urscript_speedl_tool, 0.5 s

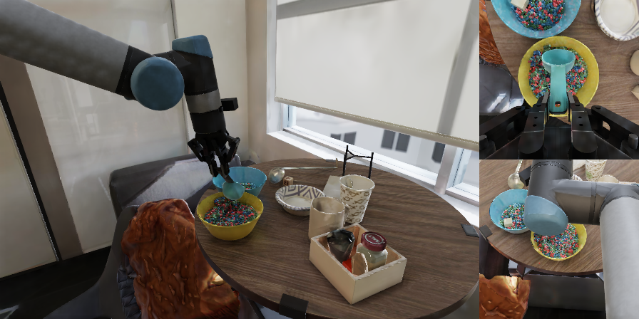R -60 279 620, 13 99 5, 92 -10 -38, 20. Camera 462, -1 38 92, 100 4 0

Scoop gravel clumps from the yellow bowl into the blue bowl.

speedl(in_tool([-0.053, 0.001, 0.022, 0.02, 0.28, 0.16]), a=5)
rq_move(254)
